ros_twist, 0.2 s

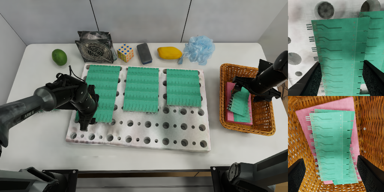R 301 -400 89, 8 6 -99, -39 -92 -9, 80. L 243 188 74, 6 -2 -100, 99 -9 6, 60. Camera -17 2 730, 45 -1 -89, -2 -100 0

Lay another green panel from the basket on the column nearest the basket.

right_twist: {linear: {x: 0.003, y: 0.001, z: -0.068}, angular: {x: 0.02, y: 0.03, z: 0.00}}
right_gripper: {position: 0.080}
left_twist: {linear: {x: 0.038, y: 0.000, z: -0.031}, angular: {x: -0.01, y: -0.04, z: 0.00}}
left_gripper: {position: 0.055}
